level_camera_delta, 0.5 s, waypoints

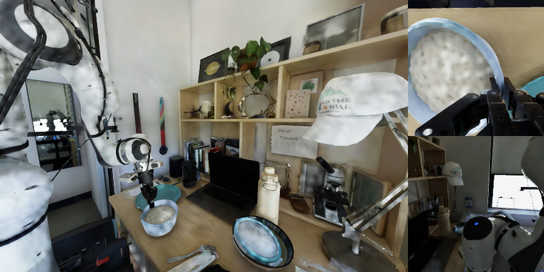R -258 408 576, 19 97 -17, -74 25 63, 12. Camera 483, 0 13 99, 100 0 0

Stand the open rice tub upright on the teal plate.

R458449611500498499488
